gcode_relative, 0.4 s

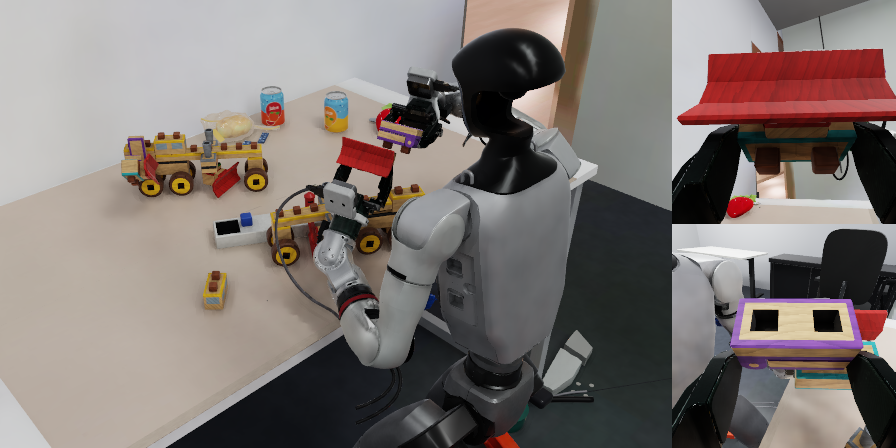R 207 -5 256, -40 91 -6, 91 40 5, 63. L 224 47 222, 24 -68 70, -92 -39 -6, 63. Camera -525 738 754, 65 -54 -54, -64 -77 -1

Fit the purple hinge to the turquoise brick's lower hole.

T1 G91 G1 X0.2 Y-0.2 Z0.6 A0.0 B0.0 C0.0 S49.6
T2 G91 G1 X0.0 Y0.0 Z0.0 A0.0 B0.0 C0.0 S49.8
